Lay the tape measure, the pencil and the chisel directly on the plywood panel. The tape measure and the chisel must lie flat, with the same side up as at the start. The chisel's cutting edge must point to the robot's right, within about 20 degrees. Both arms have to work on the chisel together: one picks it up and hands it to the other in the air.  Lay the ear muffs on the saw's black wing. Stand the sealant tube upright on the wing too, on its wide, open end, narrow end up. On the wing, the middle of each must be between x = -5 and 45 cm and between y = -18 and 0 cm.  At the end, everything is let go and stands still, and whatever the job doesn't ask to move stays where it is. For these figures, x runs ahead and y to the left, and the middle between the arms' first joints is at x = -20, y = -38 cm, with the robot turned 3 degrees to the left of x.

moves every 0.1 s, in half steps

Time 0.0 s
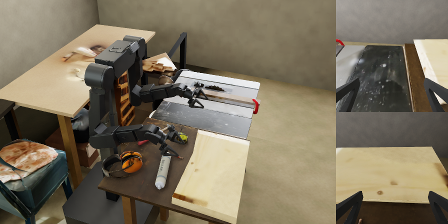C534 R514780574586539468466498406099e400789603 L556779681587538468467498406099e450789730

R482510521502500506460
R466520540504502511460
R440532580507502514460 L501498497
R430540611511500517468
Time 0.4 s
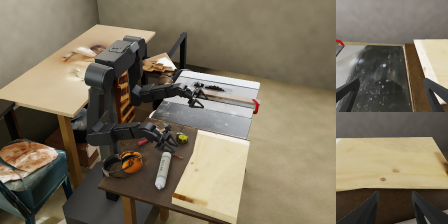C534 R508784579582546467464497407050e396789608 L556779681587538468467498406099e450789730

R419542621513500519484
R418538620513500519495
R426540611513500519500e430478564
R434542603513500517500e438476546
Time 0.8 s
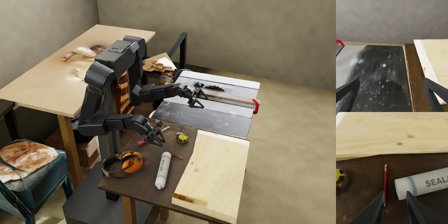C534 R492794601574560469462500408033e381786626 L556779681587538468467498406099e450789730

R472542564506496511500
R501542532505498507500
R515526507
R513514506e512506481
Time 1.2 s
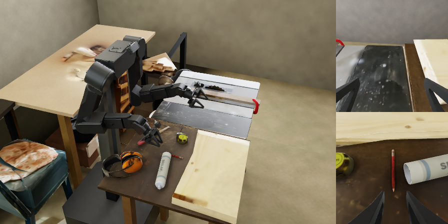C534 R488801609570565471461500408033e378784629 L556779681587538468467498406099e450789730

R507502502e507504478
R510500505
R506502498
R506502498
R506502498
R506502498
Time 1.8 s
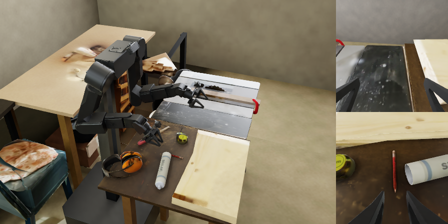C534 R488801609570565471461501408033e378784628 L556779681587538468467498406099e450789730

R506502498
R504502500
hold
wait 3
R514522493
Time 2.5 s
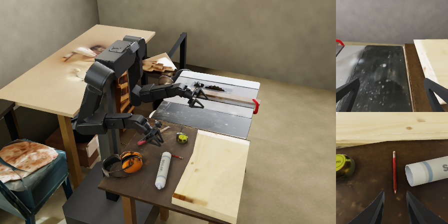C534 R489801609571565472462501407033e379785626 L556779681587538468467498406099e450789730

R529544487
R535558481
R532560477e532512459
R520548478e523508458
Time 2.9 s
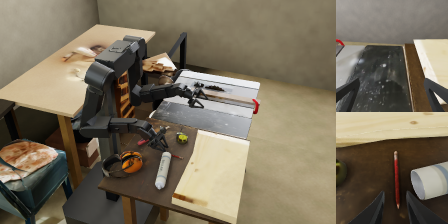C534 R496810607571564472462501408033e385787623 L556779681587538468467498406099e450789730

R516534486497496503500
R510522498
R510516498
R507512495
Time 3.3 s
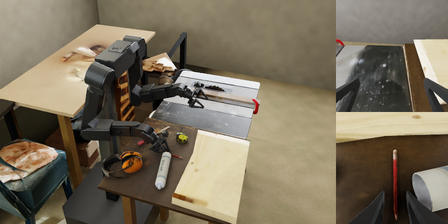C534 R498814605571565472463501407033e387788618 L556779681587538468467498406099e450789730

R507510495
R505506496e505500485
R502504495e503500486
hold
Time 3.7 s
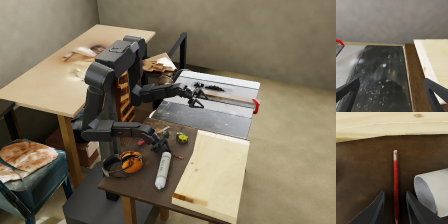C534 R499815605571565473463501407033e388788617 L556779681587538468467498406099e450789730

hold
hold
hold
R498500501500500500467
R498500501500500500467
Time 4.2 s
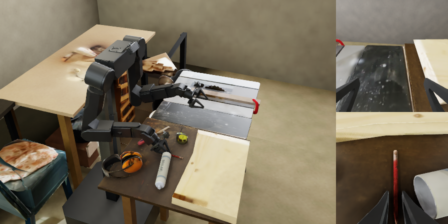C534 R499815605571565473463501407013e388788616 L556779681587538468467498406099e450789730

R498500501500500500480
R498500501500500500495
R498500501500500500495
R498500501500500500495
R490476514 L479506484504510505500
R484450527 L459512470508520510500
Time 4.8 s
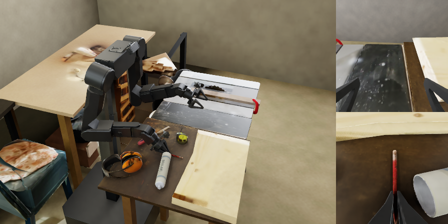C534 R499815605570566472463500407006e388788616 L555779680586539468465498406099e450789730

R482404526498484490495 L428518448513532512500
R485374516496470484495e468486443 L405526439519540516500
R488382445490460478495 L390530427520544518500
R492406386487456477495 L389524426517544517500
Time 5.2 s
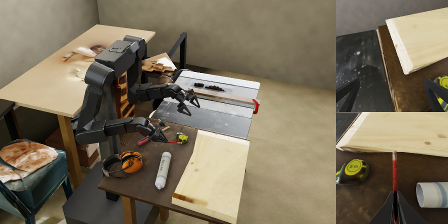C534 R496796607580559493488504401006e383784602 L536785665567555451440502420099e447788734

R509444335477466485494 L387526424518546519500
R535464334481472490494 L388530426520546518500
R566492356489478498494 L408536429517540517500
R579514362491484505494 L424544432514536516500
